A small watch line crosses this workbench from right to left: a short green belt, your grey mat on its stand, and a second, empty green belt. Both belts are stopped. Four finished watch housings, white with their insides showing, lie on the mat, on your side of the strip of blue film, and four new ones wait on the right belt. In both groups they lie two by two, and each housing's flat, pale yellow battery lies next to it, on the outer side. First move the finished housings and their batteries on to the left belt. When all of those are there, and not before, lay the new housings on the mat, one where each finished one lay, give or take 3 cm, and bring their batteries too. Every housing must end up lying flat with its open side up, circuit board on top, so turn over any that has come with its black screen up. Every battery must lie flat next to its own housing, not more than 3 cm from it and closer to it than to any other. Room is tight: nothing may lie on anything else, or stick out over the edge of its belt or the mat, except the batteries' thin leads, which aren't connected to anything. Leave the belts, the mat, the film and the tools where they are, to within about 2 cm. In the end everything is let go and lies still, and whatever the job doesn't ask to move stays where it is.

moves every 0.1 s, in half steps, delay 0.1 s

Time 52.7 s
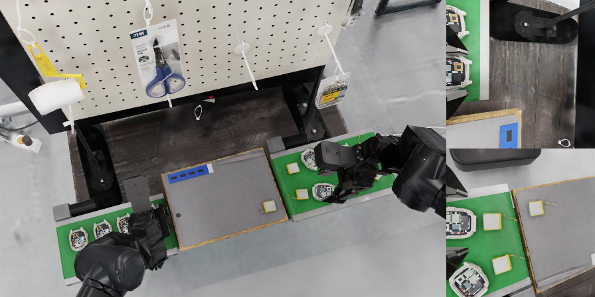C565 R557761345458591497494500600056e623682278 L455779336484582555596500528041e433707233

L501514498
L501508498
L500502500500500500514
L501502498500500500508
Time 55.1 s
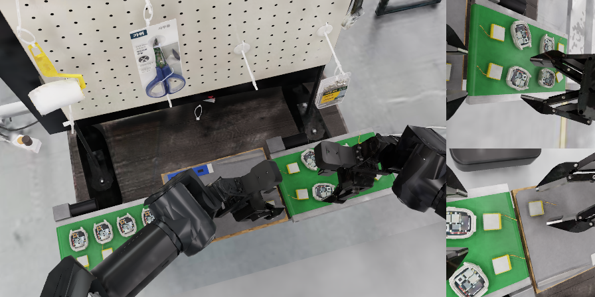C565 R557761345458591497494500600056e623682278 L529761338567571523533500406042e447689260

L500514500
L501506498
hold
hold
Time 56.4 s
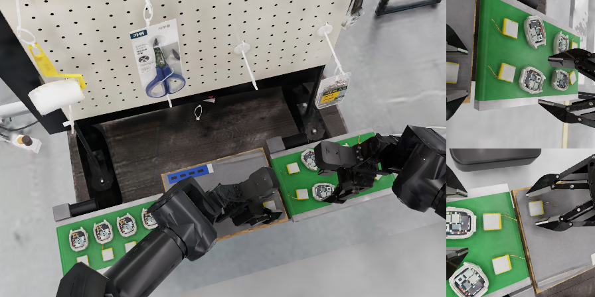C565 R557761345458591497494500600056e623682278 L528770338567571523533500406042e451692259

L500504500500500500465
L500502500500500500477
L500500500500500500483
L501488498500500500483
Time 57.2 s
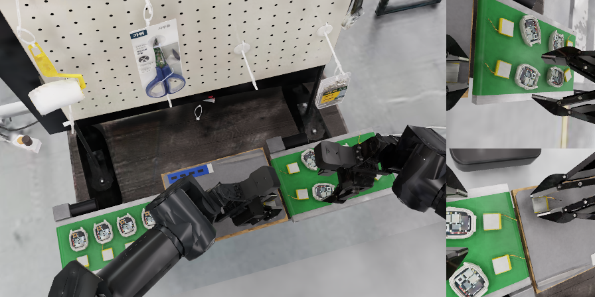C565 R557761345458591497494500600056e623682278 L528765337567571523533499406025e446691259

L409482483502488499490
L373500472500484500490
L364500465500482500490
L358502465500482500490
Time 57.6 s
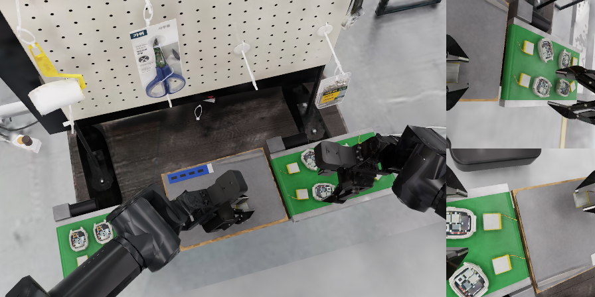C565 R557761345458591497494500600056e623682278 L508761333565570529541500409025e430689251

L361502464500482500490
L361502464500482500490e428492416
L361500464500482500490e438490417
L378518467498484499490
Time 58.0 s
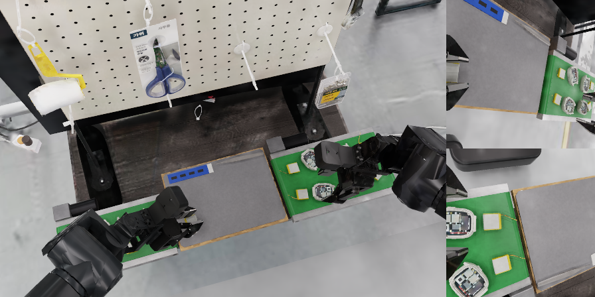C565 R557761345458591497494500600056e623682278 L480761326560570537552500415025e414687236

L396536472498486499490
L437558481498492499490
L466570489
L491552494
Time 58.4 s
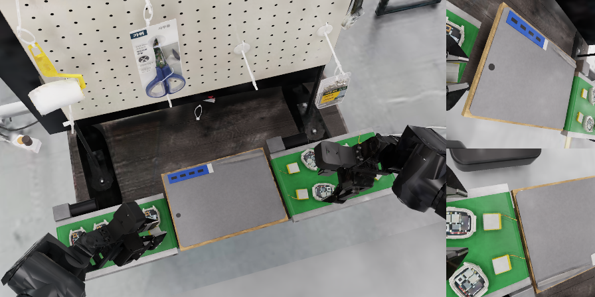C565 R557761345458591497494500600056e623682278 L462769321558570542558500419025e409687227

L497532497
L500512500
L501506498
L500502500
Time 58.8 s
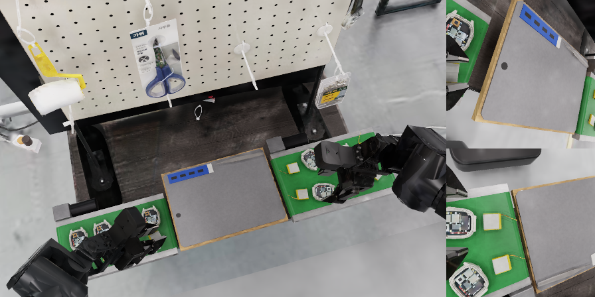C565 R557761345458591497494500600056e623682278 L462775321558570541559499419025e411690228

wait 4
R500506500500504500500 L500506500
R498512501500508500500 L500512500502498501490
R496522499500506500500 L501524498
R498530499499504502500 L501532498
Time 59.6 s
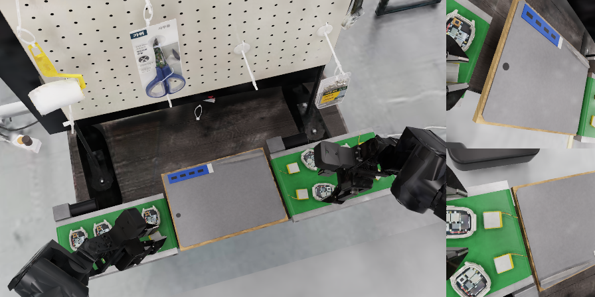C565 R557763345458591499498500600056e623683278 L462776321557570542559500419025e412691228

R501530498 L500530500
R501524498 L500524500
R499514498 L500514500
R501508498 L501508498
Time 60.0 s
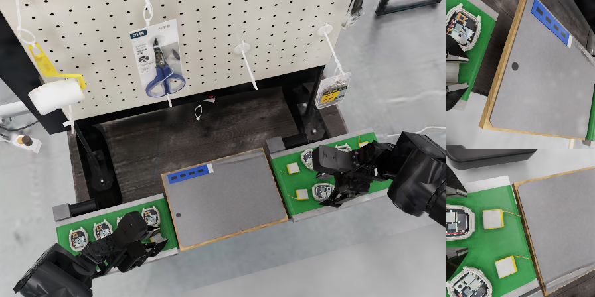C565 R556768345457590499499500600056e621685278 L462781321557570542559500420025e414693229

R502504501501500498463 L500504500500500500514
R502504501501500498463 L500502500500500500508
R500488500500502500474 L501488498498500499505
R500474500500502500480 L501474498
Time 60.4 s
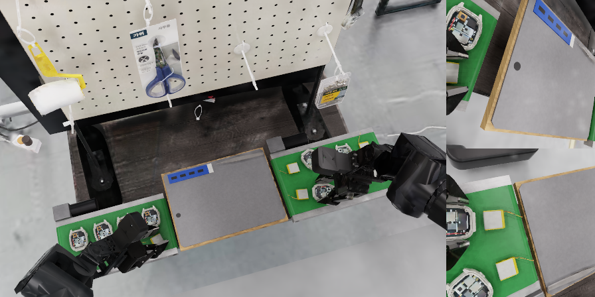C565 R556768344458591499499500600041e621685278 L462782321557570542559500419033e414693229

R491454502502498501480 L493456502499496502500
R485444500500498500480 L491444504499490502500
R447460490502494501490 L477450500493470504524
R414482481502488501490 L466460495486452506524
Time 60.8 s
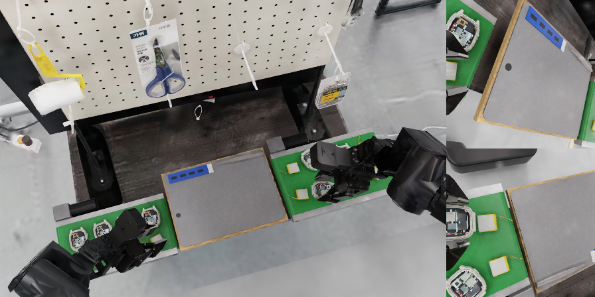C565 R554761344458591499499501600041e621683279 L460775320553572544565499424036e410689226

R377494464499484502490 L460460487481440509516
R364496461499484502490 L455458483479432509500
R354494458501482502490 L453454483479432509500e503514480
R356496459501480502490 L450456484478430511500e514526487
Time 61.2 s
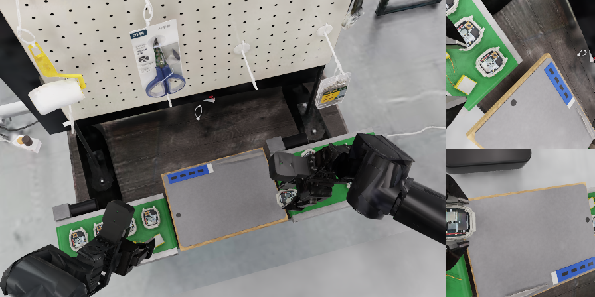C565 R531760337458591495489501599041e611687284 L450767317524583551593496463056e407687222

R355494460501480502490 L462460488481436507500
R359496462500482500490 L466468489484444506500
R377494464500486500490 L475480493489464503500
R394494469500488500490 L488490499496484501500
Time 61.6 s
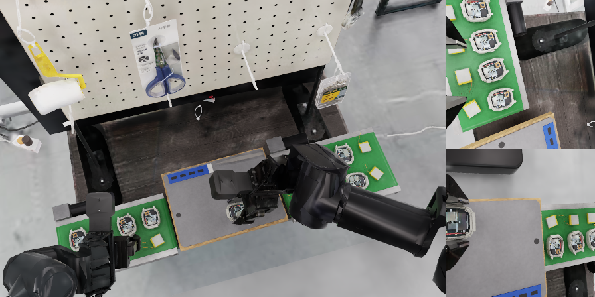C565 R503760329459591490477501597041e593691289 L442760314498590544600499506056e410691221

R438504485500492500490 L494496500498494501500
R469510493
R494518500
R496520499
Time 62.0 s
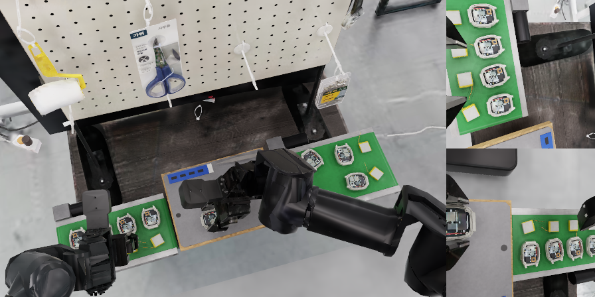C565 R491761326459591488472501596041e582691290 L441760314495591542599500511056e410692222

R502514501
R502506501
hold
hold
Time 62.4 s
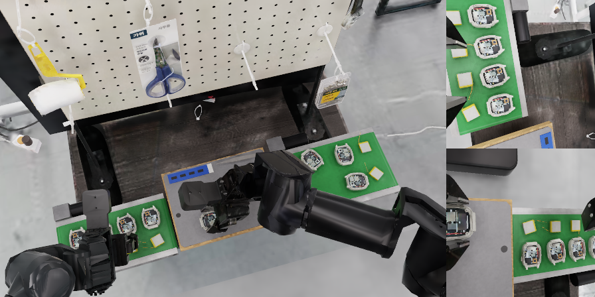C565 R491763326459591488472501596041e581692289 L441760314495591542599500511056e410692222

R502508501
R502514501
R504524499
R502532499
R502530499
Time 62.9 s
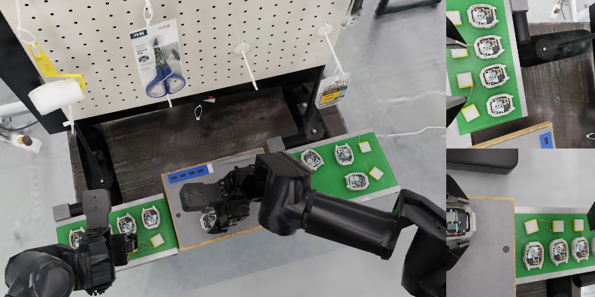C565 R492766326459590488472500596041e581693289 L441760314495591542599500511056e410692222

R501524498
R500514500
R501508498
R500502500502500501514
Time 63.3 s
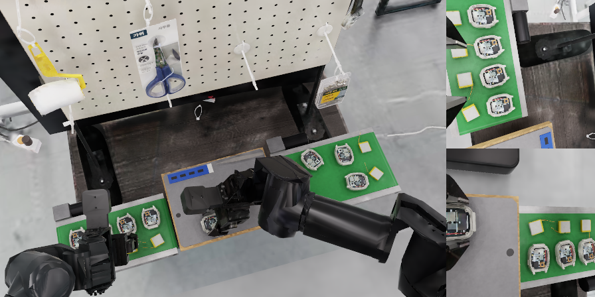C565 R492770326459591488472501596041e580694288 L441760314495591542599500511056e410692222

R500500500502500501508
R501488498500498500505
R502476501
R509448506
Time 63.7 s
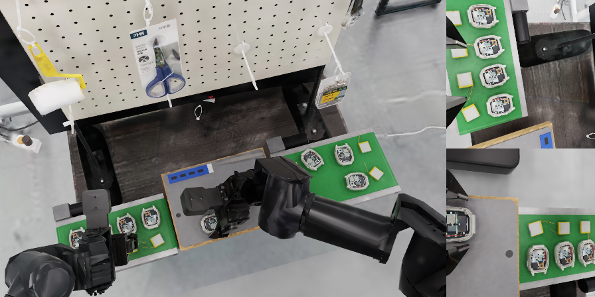C565 R492769325459591488472500596048e581694288 L441760314495591542599500511056e410692222

R516428509499502502500
R553444525500508506491
R588470536501510511491
R627496545499512510494
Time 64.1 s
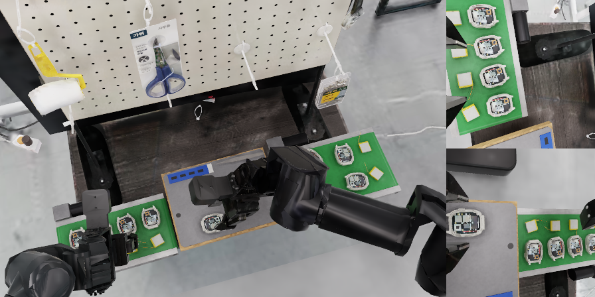C565 R498758328456589488474500597043e590691289 L441760314495591542599500511056e410692222

R637502546497514510500
R645504548497516510500
R643502547497514512500
R630504542497514510500
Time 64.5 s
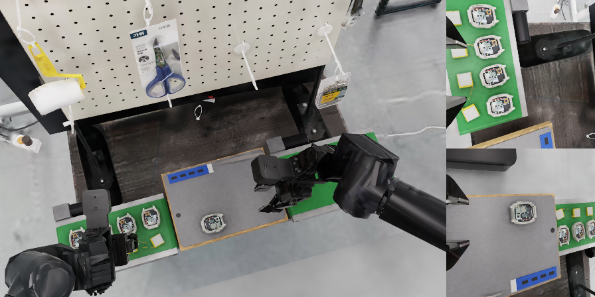C565 R524757337447585491482499598040e609688284 L441760314495591542599500511056e410692222

R614504537498514506500
R569506521499508504500
R538508512
R510514501
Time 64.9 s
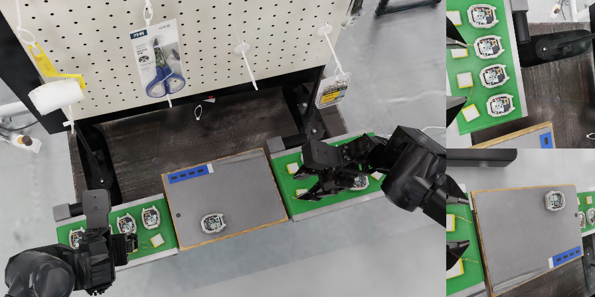C565 R542758343443582494489499599040e619686279 L441760314495591542599500511056e410692222

R506520502
R500514500
R499506498
hold
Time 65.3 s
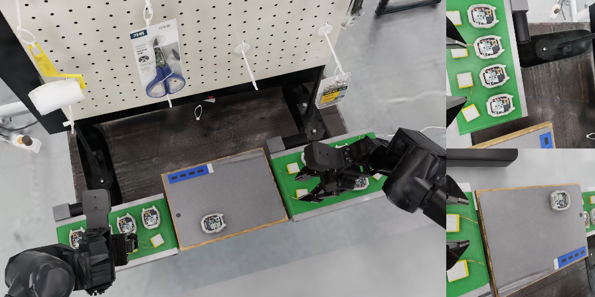C565 R543761343443582494489500599040e619686279 L441760314495591542599500511056e410692222

hold
R500506500
R500514500
R500526500
R500532500498502499500
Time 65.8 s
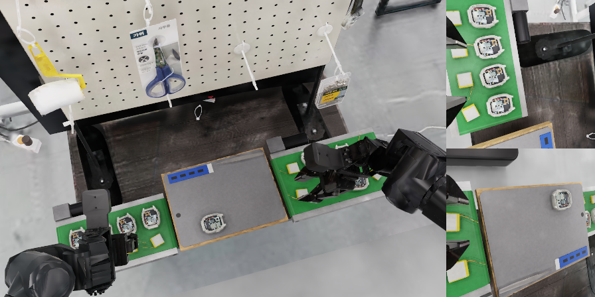C565 R543763344443582494489499599040e618687279 L441760314495591542599500511056e410692222

R501528498
R499522498
R498514499
R498510499
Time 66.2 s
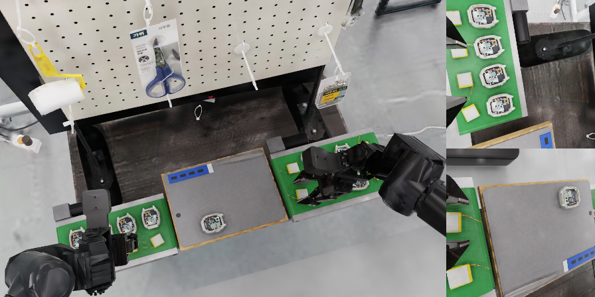C565 R543768344443582494490500599040e616689279 L441760314495591542599500511056e410692222

R500504500500500500466
R500502500500500500466
R500500500500500500478
R500500500500500500483
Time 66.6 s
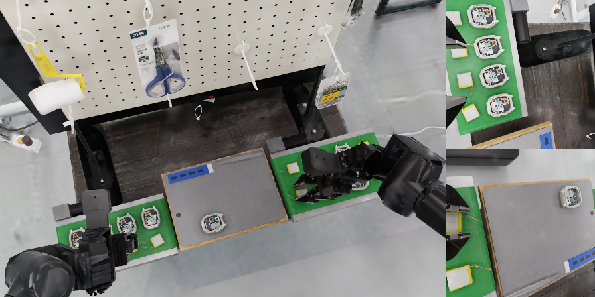C565 R543768344443582494490500599023e616689279 L441760314495591542599500511056e410692222

R500488500500500500483
R500474500500500500483
R492454498
R484442498
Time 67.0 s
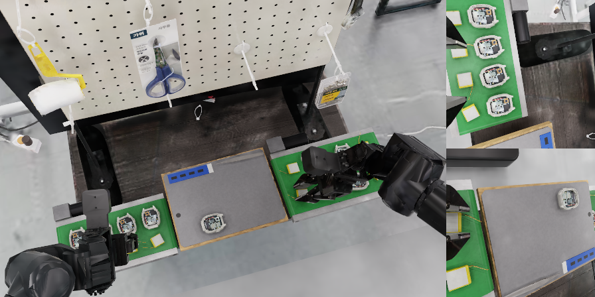C565 R543766343443582494490501599023e616689279 L441760314495591542599500511056e410692222

R444460487
R411482476
R377494458
R363496454
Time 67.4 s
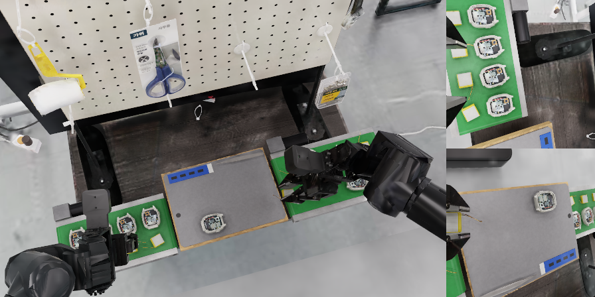C565 R531760340444583495491501600023e614689280 L441760314495591542599500511056e410692222

R354494452
R353492454
R355492454
R357494453
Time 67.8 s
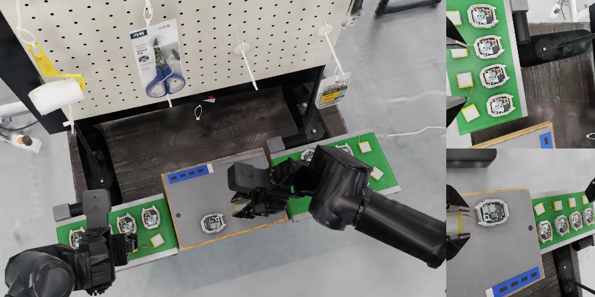C565 R503760331444582494491501600023e598695284 L441760314495591542599500511056e410692222

R374494459
R392494464
R435502480
R466508489
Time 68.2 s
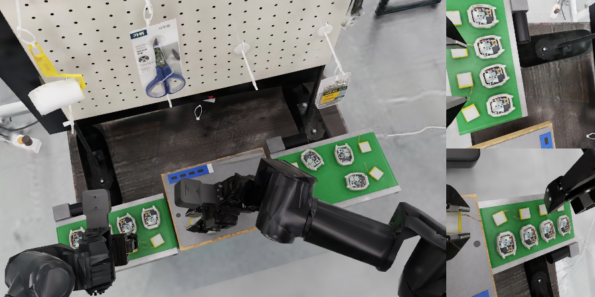C565 R480760323443582494490500599024e581698285 L441760314495591542599500511056e410692222

R492518500
R496520499
R502514501
R500506500
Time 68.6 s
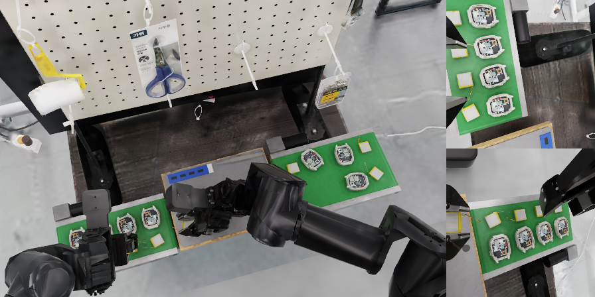C565 R478763322443582494490500599024e578699284 L441760314495591542599500511056e410692222

hold
hold
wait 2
R500506500
R500512500500498500490
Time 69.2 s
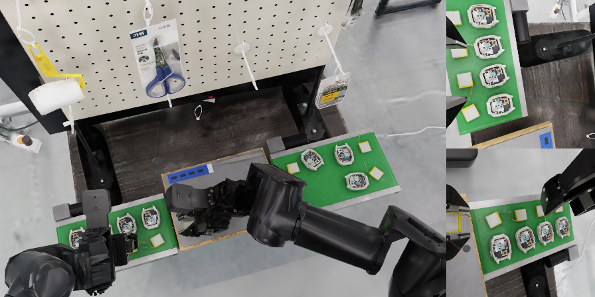C565 R477763322443582494490500599024e577699284 L441760314495591542599500511056e410692222

R501524498
R502532499
R502530499
R501524498
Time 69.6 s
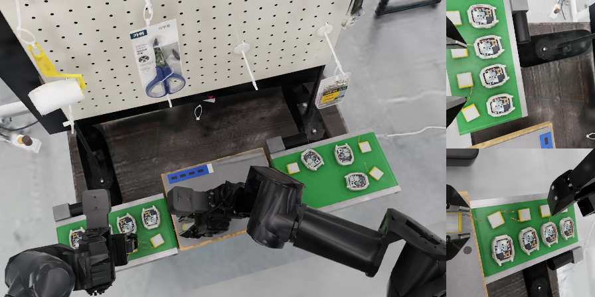C565 R478768322443582493489500599024e576700283 L441760314495591542599500511056e410692222

R499514498
R501508498
R500502500500500500514
R500500500500500500508
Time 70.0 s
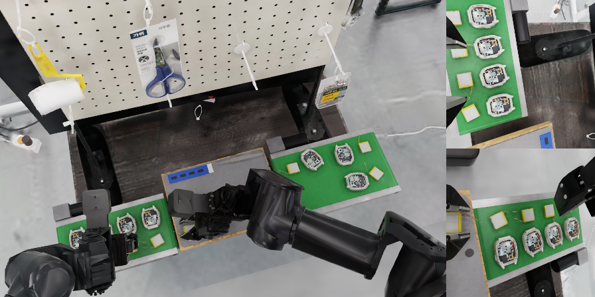C565 R478770322443582493489500599024e576700283 L441760314495591542599500511056e410692222

R500488500500500500505e507488512
R500476500e512484516
R509444511502502501500
R517424515502506501500
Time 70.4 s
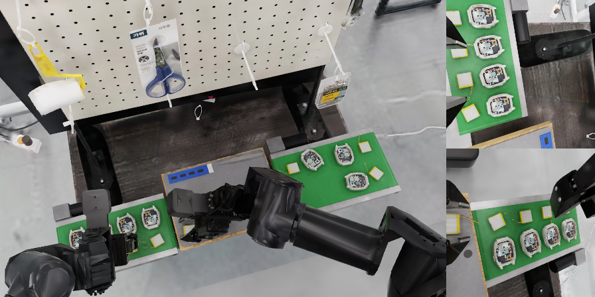C565 R478767322443582493489501599031e578698284 L441760314495591542599500511056e410692222

R550440538502518501526
R582468558501528502526
R613492570500538500517
R625500574500542500500
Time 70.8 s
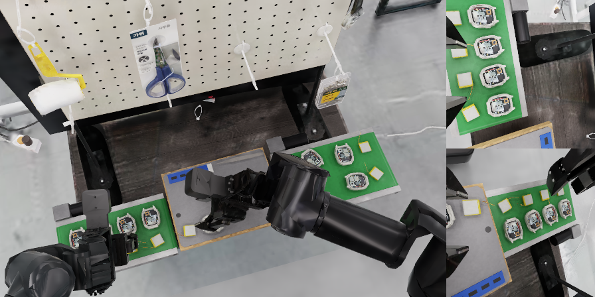C565 R489757330443582503504500600054e587697285 L441760314495591542599500511056e410692222

R627500574500544500500
R631502575498544499500
R627502574498544501500
R629502575500544500500
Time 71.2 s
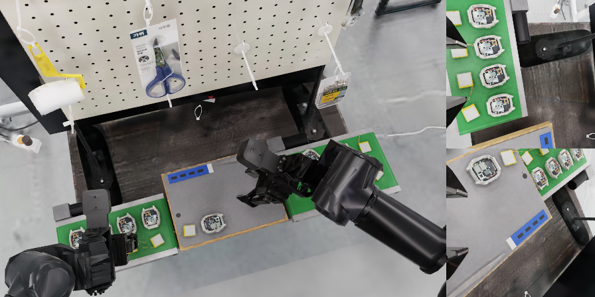C565 R514757346446582520535500594056e600698280 L441760314495591542599500511056e410692222

R631502573500544500500
R631502575498544499500
R616502567498540499500
R598500558500534500500
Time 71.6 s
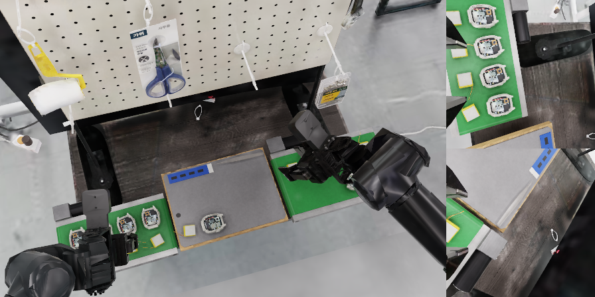C565 R540757361455582536562500579056e607698276 L441760314495591542599500511056e410692222

R561504535500520500500
R531506517500510500500
R511512505
R504520501
